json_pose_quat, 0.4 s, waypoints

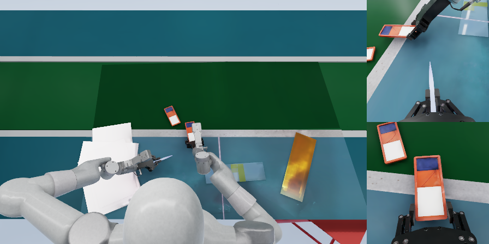R 474 -66 44, 68 14 -72, 20 -98 0, 52. L 350 110 73, 36 -75 -55, -92 -40 -6, 7. Camera 37 -26 1227, 42 1 -91, 3 -100 0
{"right": {"position": [0.474, -0.066, 0.044], "rotation": [0.040, -0.921, -0.094, -0.375], "gripper": 0.052}, "left": {"position": [0.350, 0.110, 0.073], "rotation": [0.238, 0.729, -0.495, 0.408], "gripper": 0.007}}

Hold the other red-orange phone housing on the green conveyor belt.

{"right": {"position": [0.524, -0.075, 0.044], "rotation": [0.037, -0.921, -0.093, -0.376], "gripper": 0.012}, "left": {"position": [0.305, 0.113, 0.053], "rotation": [0.200, 0.780, -0.380, 0.455], "gripper": 0.000}}
